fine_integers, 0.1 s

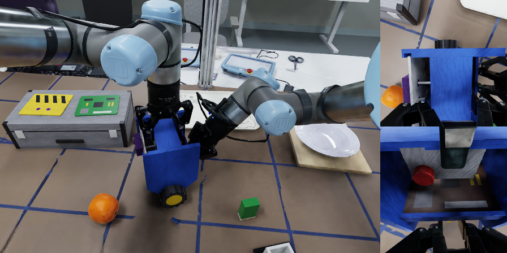R 477 47 91, -23 62 -75, 94 34 0, 29. L 454 109 190, 0 1 -100, 33 -94 -1, 61. Camera -30 24 642, 76 3 -65, 7 -100 4
47742,4666,9069,-14391,-20421,-5358,2927,45355,10885,18982,-30879,-5263,39,6144

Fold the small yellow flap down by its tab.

47491,4976,8668,-14385,-20406,-5361,2970,45224,10902,18800,-30847,-5268,132,2101
